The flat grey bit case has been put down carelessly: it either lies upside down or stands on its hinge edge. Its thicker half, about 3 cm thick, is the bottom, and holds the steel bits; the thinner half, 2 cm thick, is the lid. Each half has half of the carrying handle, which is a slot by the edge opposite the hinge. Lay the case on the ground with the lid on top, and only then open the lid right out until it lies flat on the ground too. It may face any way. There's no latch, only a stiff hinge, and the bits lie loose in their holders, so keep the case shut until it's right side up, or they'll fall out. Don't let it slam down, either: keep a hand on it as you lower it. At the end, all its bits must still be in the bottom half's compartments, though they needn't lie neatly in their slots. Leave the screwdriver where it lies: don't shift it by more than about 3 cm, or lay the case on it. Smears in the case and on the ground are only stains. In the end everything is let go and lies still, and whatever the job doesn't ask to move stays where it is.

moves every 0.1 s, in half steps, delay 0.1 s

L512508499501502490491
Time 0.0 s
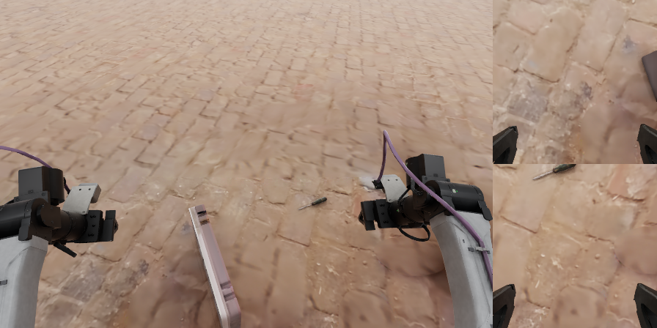C545 R591646344500590543600497506090 L412641334493588547599502510090

L524514497499502478491
L542524494500504464486
L553528491501504454490
L559530487501504446485
L563524488503506442490
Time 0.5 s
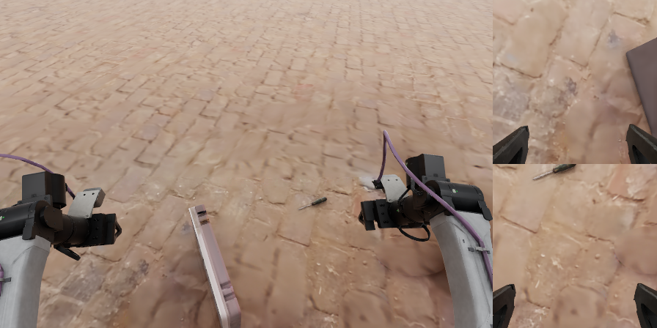C545 R591646344500590543600497506090 L416646333507590544599488510071

L565518490505506440486
L567516490507506440491
L567514490508506438486
L565512490508508438490
L565510492508508438485
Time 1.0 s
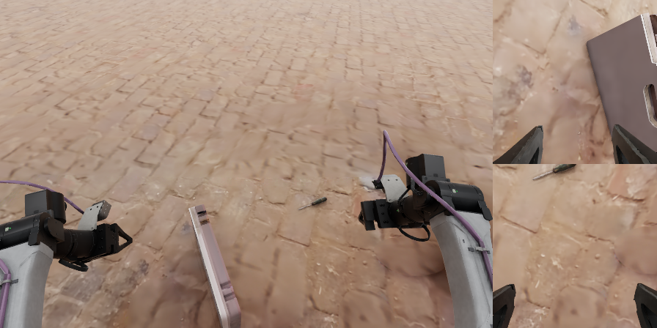C545 R591646344500590543600497506090 L425653330537583542589456509049

L565510492508508438490
L567510490508508438495
L567506492509506438500
L567504492509506438500
L566502494509504438500
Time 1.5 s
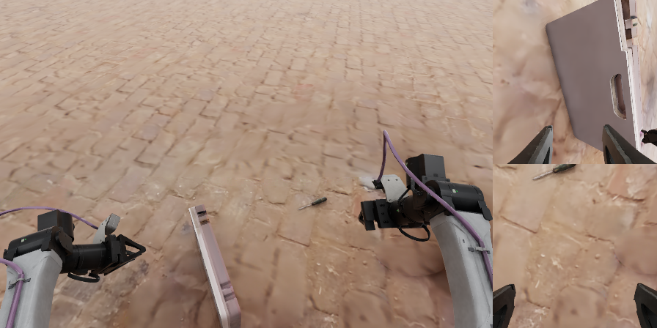C545 R591646344500590543600497506090 L435660327564566540569428509037

L568500496509504438500
L570498498510504436500
L572494500509506438500
L568490502511504443500
L558484505511504451500
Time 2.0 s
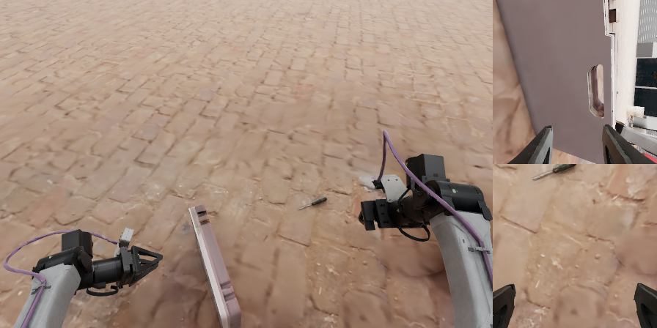C545 R591646344500590543600497506090 L446667325582542539542410509037

L546480507510502457500
L535474512510502463500
L531476510508504466500
L528474510508504472500
L526474509509506476500
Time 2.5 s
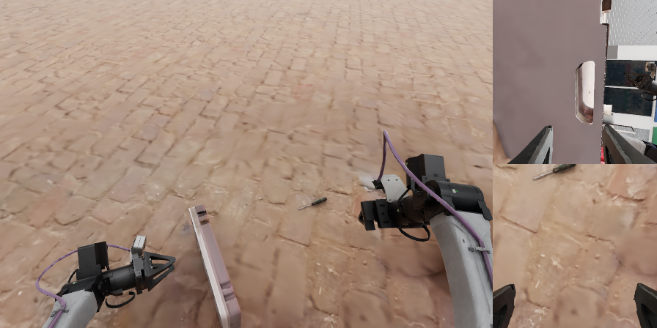C545 R591646344500590543600497506090 L454670325588524540522403509037

L524476505509506478500
L524476503509506480500
L522476503509506482500
L522478503509506482500
L520480503509506484500
